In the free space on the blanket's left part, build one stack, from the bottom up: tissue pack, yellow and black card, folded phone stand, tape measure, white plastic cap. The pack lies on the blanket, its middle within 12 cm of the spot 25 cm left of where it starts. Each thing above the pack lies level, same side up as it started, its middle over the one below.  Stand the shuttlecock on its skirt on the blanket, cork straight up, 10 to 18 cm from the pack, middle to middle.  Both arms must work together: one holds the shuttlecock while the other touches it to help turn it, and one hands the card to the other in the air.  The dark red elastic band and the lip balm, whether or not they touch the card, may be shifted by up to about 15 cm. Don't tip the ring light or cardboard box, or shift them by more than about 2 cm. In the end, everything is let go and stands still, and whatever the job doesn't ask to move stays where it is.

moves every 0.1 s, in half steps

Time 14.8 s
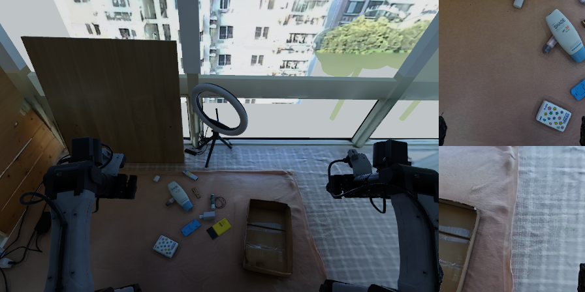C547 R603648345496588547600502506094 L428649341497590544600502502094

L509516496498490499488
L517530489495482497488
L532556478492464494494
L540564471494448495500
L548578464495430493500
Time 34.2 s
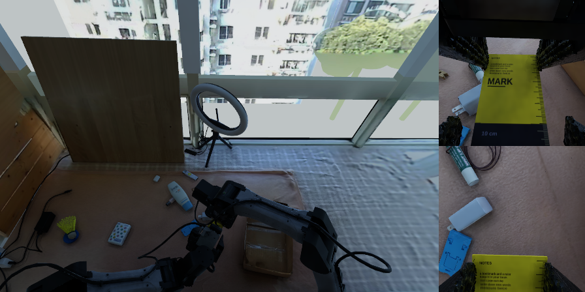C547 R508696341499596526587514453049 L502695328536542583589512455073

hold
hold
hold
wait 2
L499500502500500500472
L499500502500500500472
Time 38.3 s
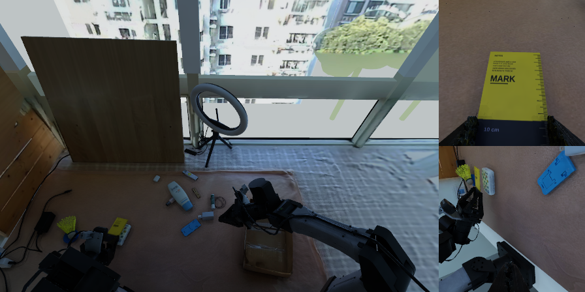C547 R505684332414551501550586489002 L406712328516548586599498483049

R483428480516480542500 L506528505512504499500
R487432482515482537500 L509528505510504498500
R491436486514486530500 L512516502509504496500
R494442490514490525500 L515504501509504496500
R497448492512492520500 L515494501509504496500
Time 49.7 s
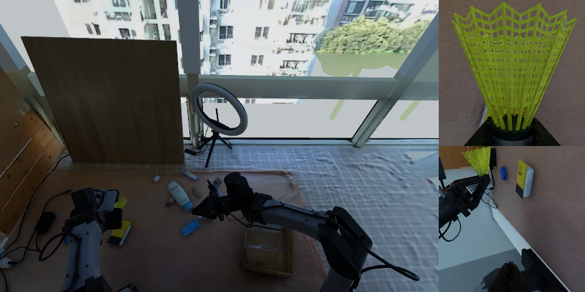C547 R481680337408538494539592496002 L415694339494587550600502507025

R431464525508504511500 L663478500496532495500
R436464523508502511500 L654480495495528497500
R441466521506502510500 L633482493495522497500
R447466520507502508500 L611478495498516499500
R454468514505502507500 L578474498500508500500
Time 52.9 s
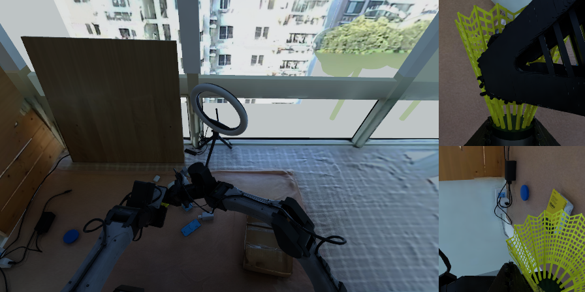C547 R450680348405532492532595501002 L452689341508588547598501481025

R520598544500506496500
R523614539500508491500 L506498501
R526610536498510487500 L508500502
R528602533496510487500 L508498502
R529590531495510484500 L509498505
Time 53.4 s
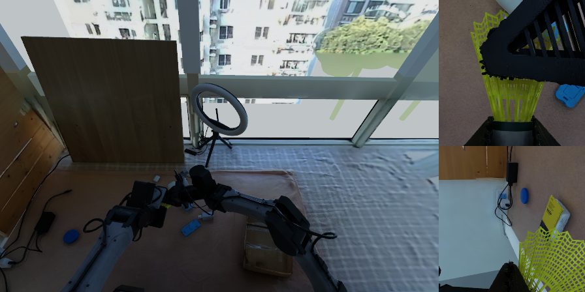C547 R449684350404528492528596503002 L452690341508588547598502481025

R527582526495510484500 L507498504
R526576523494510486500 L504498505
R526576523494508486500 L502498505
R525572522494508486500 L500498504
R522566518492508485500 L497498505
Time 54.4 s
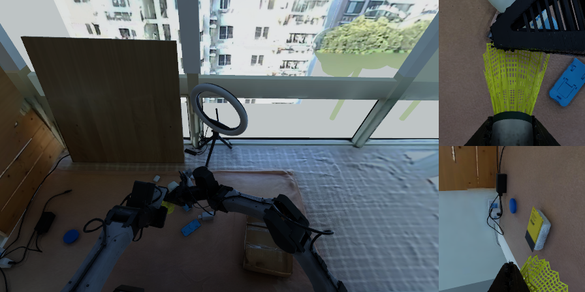C547 R452691355405531498531595502002 L453690340510588546598499480025

R505526491495498493500 L497498505
R502514488496496495500 L497498505
R498500486496496498500 L497498505
R495488488 L497498505
R489468490503494508500 L497498505
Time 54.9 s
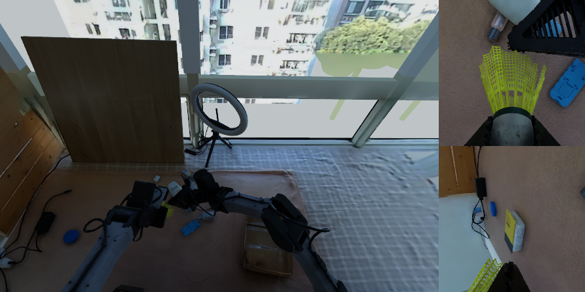C547 R455700356408539499539592496002 L453689341510588547598500480025

R487456491505494512500 L498498504
R485452490507494513500
R485454490507494513500
R485454490507494513500
R486454493507494513500
R486456493505494512500
R486456493505494512500
R487458491505494512500
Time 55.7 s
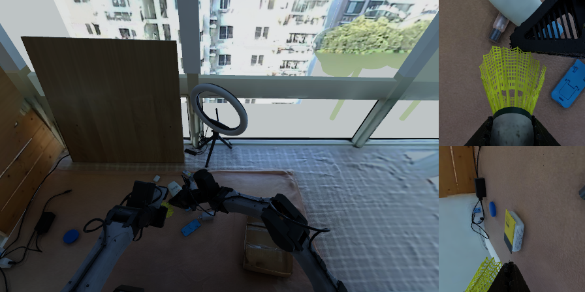C547 R455700356408539499539592496002 L452689341509588547598500480025

R489460492505494512500
R489462492504494509500
R490466493503496508500
R491468491503496508500
R493472492503496506500 L504502502
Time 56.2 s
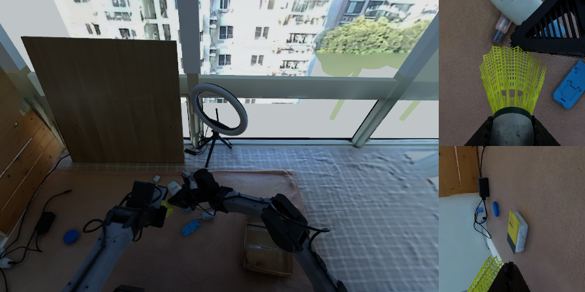C547 R455699356407538499538593497002 L452689341508587548598501480025

R493472492502496505500 L504502500
R513468498506496501500 L504502500
R532462503509498496500 L506504501
R570454512515500488500 L483506507494502499500
R607452520518502478500 L460508513488502501500
R645454517525506466500 L421514517476502503500
R678478528527514453500 L397522516464506504500
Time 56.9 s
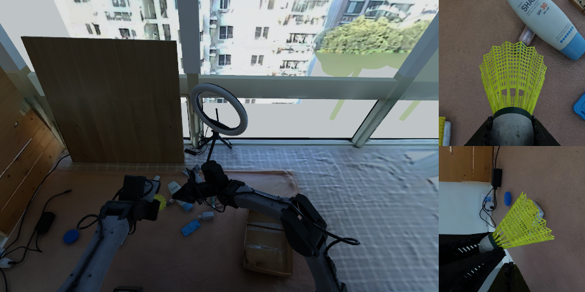C547 R464680353407537497537592513002 L442687348503587550599504486025

R708520530525524439500 L375532509453512503500
R723550531524530429500 L366540497443516502500
R725562519524532424500 L363544489436518498500
R726560508523532422500 L366546484433518494500
R730554505526534421500 L379546477432518492500
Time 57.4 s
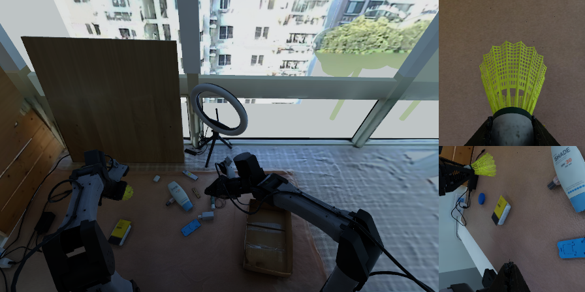C547 R496668351417554513555579528002 L406689361495594532599510487025

R734550505525534418500 L388546468432516492500
R739552501523534417500 L414550457433514490500
R741554497521534416500 L436552446437512487500
R743556492519534415500 L467562433439510484500
R745552489518532414500 L487570430441506483500
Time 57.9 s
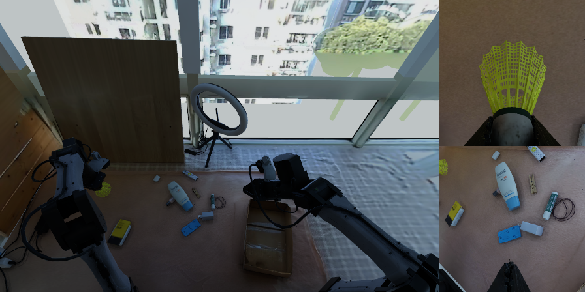C547 R529658348435566538576554537002 L382694368489598515598513482025

R744550486515532415500 L511578427444504482500
R743546480515532415500 L526584428447504481500
R725550476509530419500 L533566429454504480500
R708550474503528425500 L534548434460504481500
R677556477497524433500 L536534435465502481500
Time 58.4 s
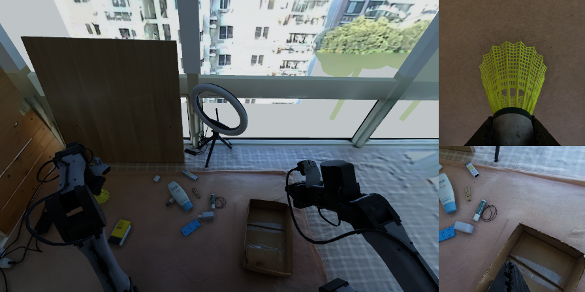C547 R562650345458568560590524536002 L380701367488599505597512481025

R651562480490524441500 L538530436467502481500
R610568483483520450500 L538530436467502481500
R585574488478518459500 L538530436468502479500
R570574491475520466500 L539530439468502479500
R567572492476522469500 L537528443470502480500
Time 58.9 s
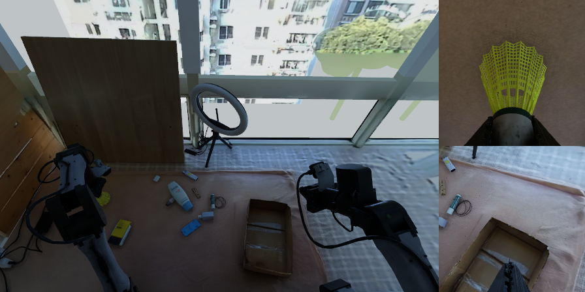C547 R570650344466569564592512537002 L380703365490599502598510480025

R566570494476522472500 L533518450474502484500
R565570496476522472500 L526506459481502488500
R556560496479520475500 L521500468487500491500
R543544495484516478500 L515498476490500493500
R532526499492512485500 L510496485493500496500
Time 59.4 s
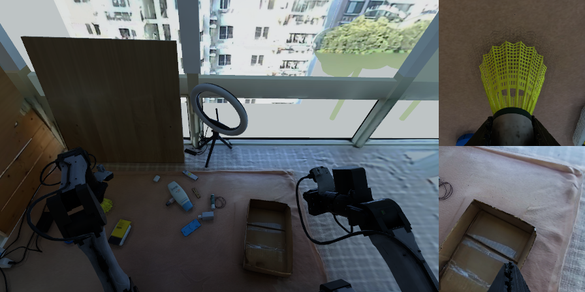C547 R576657343476578558595507530002 L384706360496600491598502479025

R525512500497510489500 L506496492
R515504501499508493500 L503496499
R507500504
R501498503 L498498504
R499498502 L497498505
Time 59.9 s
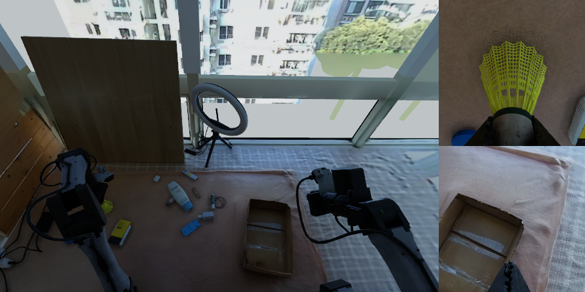C547 R579659343483579558597502526002 L384705358497599489598500479025

R496496503 L497498505
R496496500 L497498505
R495496502 L497498505
R497496501 L498498504
R497496501 L497498505
R497496501 L498498504
R497496501 L498498504
R497496501 L498498504
R497496501 L498498504
R497496501 L498498504
R497496501 L498498504
R497496501 L498506504
R497496501 L498512504
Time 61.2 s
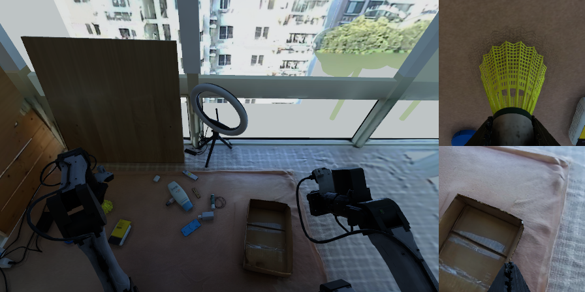C547 R579659343483579558597503525002 L384705359497599490598501479025

R497496501 L498520504
R499496502 L500526500
R499496502 L502532496
R499496502 L502534496
R499496502 L501526498
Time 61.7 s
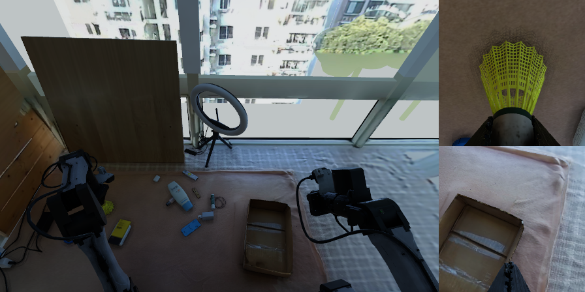C547 R579659343483579558597503525002 L384708359497600491598501479025

R499496502 L501520498
L501516498498500499526
R499496502 L503516495496500498525
L503516495496500498514
L503516495
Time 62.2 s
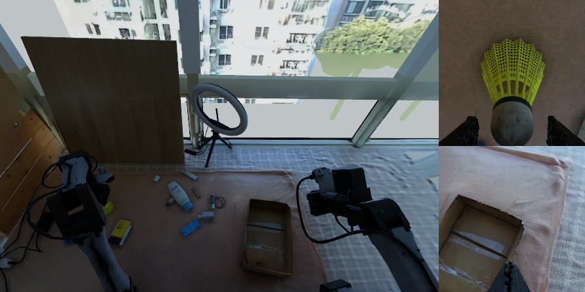C547 R579659343483579559597503525002 L384709359496600491598502479050

L503516495
L503512495
L502486496499504497500
L501460498501506498500
L508422497505512496500
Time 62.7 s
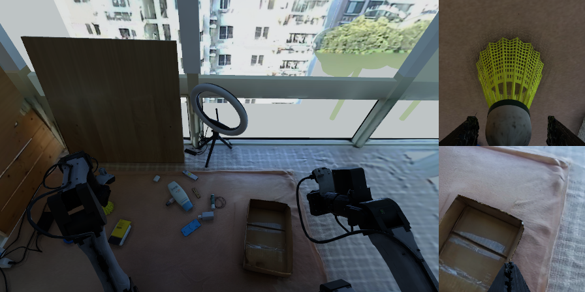C547 R579659343482579559597503525002 L384709359497599490598501478050

L513390496509520496500
L552392487511524492513
L590402475513528489513
L639418467517532489507
L671434463520534488500
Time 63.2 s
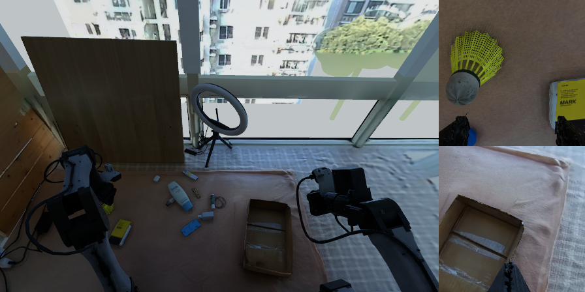C547 R579659343482579559597503525002 L397699355500600492593497464063

L681450469524534488500
L677460482529530488500
L672466486531526489500
L671468488532522487500
L672470486532520487500
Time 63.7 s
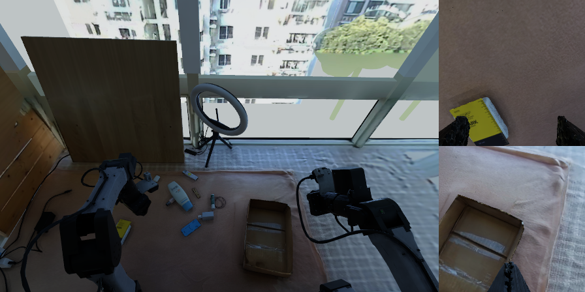C547 R579659343482579559597503525002 L434697347504600499580496440063

L674470487531518484500
L670486485530516482500
L666500485528516481500
L639520489525512482500
L617532500525508482500
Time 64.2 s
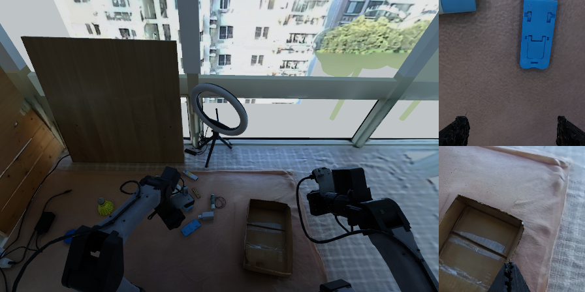C547 R579659343483579559597503525002 L466702339509599505566498425063

L588530512525504482500
L573522520525502482500
L551500527523498483500
L533488527519498485500
L521478525514496487500
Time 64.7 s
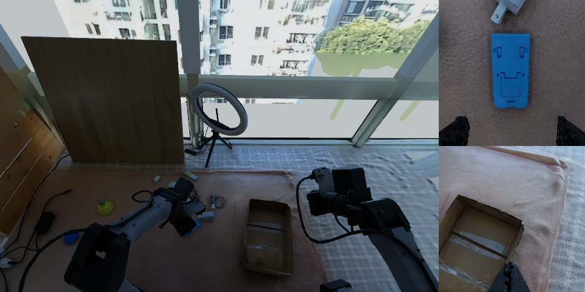C547 R579659343483579559597503525002 L475709339514598512563501423063

L516478517510496489500
L513480514507496490500
L514480512507496490500
L512480511507498490500
L509482509506498492500
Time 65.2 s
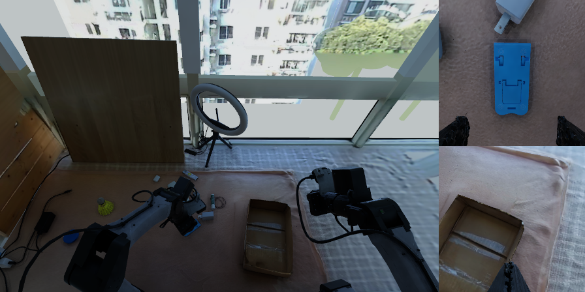C547 R579659343482579559597503525002 L476709340516598514564500424063

L505482507505500494500
L504486505
L503492504
L501496503
L500498504
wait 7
L503516506
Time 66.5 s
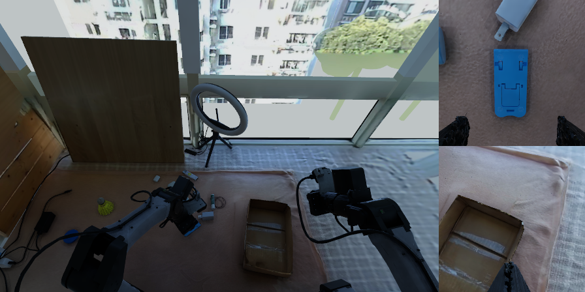C547 R579659343482579559597503525002 L477707341518597516564500423063

L507536508
L509556509
L508578506496498503500
L501588494493498505500
L499582488493498505500
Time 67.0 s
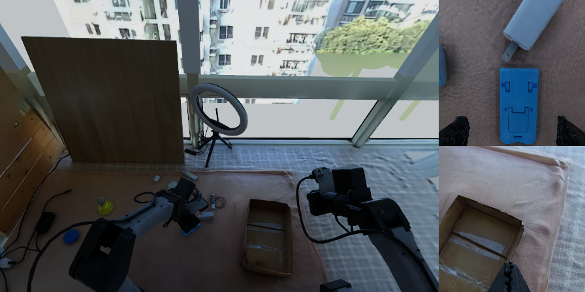C547 R579659343482579559597503525002 L479713344520596519564502423063

L498566487493498505500
L497558489495498504500
L494556486493498505500
L491556482492498507500
L491554479490498506500
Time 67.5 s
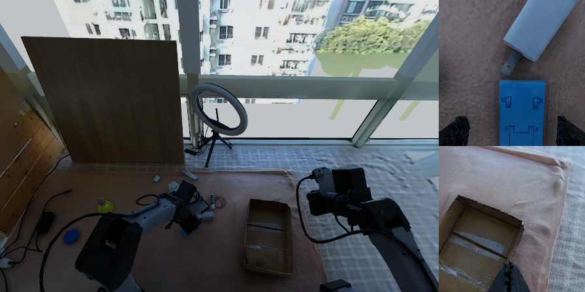C547 R579659343482579559597503525002 L480718346521596520564502423063

L489554478490498506500
L488548476490498506500
L488544476490498506500
L488538476490498506500
L488538476489498508500
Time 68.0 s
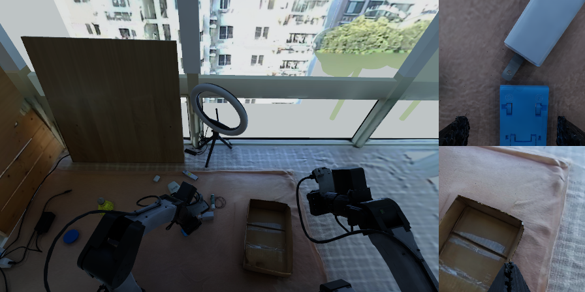C547 R579659343482579559597503525002 L480720346521595521564502423063

L487538473489498508500
L487538473489498508500
L488532476490498506500
L491518486495498506500
L494508495
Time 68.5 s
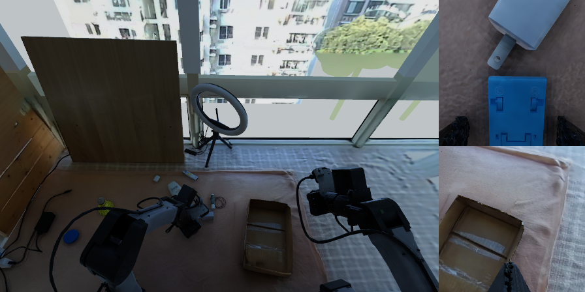C547 R579659343482579559597503525002 L479723344519597517565501424063

L494508495
L494508495
L494508495
L495508493496500503469
L497508494497500501469
